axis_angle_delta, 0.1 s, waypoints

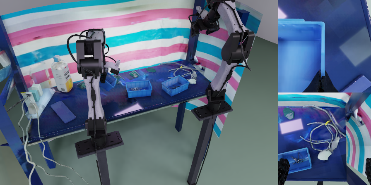R 277 -350 311, 51 2 -86, 0 -100 -2, 94. L 281 207 136, -14 -1 -99, -89 43 12, 2. Camera -679 386 842, 72 -29 -63, -37 -93 1

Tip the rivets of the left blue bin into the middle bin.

right position: 0.0 0.0 0.0
left position: -4.2 1.9 -4.8; rotation: -0.86 0.15 0.49 35.4; gripper: 0.0
